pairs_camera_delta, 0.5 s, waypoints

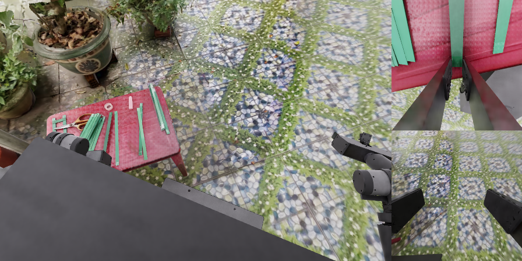R 579 37 708, 29 -29 91, 92 35 -18, 86. L -424 168 829, 0 45 89, 100 -5 3, 14. Base. Head 23 63. Camera 842, -1 -44 -90

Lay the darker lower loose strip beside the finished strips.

R: position x=+0 y=+0 z=+0 rotation rx=-0.1 ry=+0.0 rz=+0.0 | L: position x=+100 y=-25 z=+19 rotation rx=+0.4 ry=-3.3 rz=-7.3 grip=-5 | base forward=+0 left=+0 turn_left=-0.1 | head pan=-0.1 tilt=+0.0
